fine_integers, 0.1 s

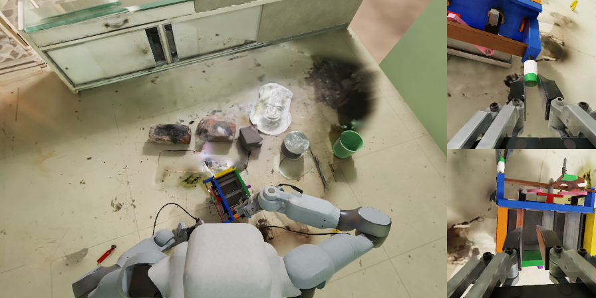R 282 -84 273, 9 34 -93, 82 51 26, 19. L 198 30 116, 24 -83 -50, -83 -45 33, 15. Camera 46 15 1509, 41 -2 -91, 0 -100 2
28236,-8394,27264,-14109,-26557,-5364,1883,19795,2988,11621,20059,-9578,8523,1481

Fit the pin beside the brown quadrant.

28210,-8399,27250,-14106,-26567,-5369,1952,20236,2375,11910,20068,-9592,8505,28
